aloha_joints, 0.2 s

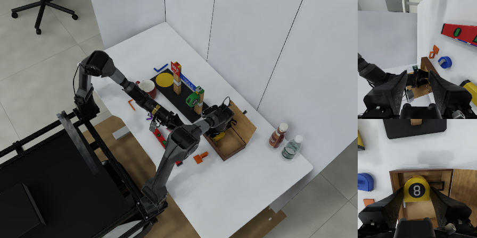R joints 12 117 -88 8 61 -81, 409 -214 39, 7 13 -99, 100 -6 6, 60. L joints -54 109 -56 28 -37 77, 256 -141 117, 32 -92 -24, -1 25 -97, 50. Camera -151 -672 1291, 31 42 -85, 81 -59 0
[-0.938, 1.895, -0.977, 0.497, -0.652, 1.338, 0.50, 0.202, 2.038, -1.531, 0.132, 1.070, -1.413, 0.60]

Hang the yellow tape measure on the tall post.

[-0.879, 1.939, -0.933, 0.447, -0.846, 1.538, 0.50, 0.203, 2.043, -1.531, 0.133, 1.071, -1.412, 0.19]
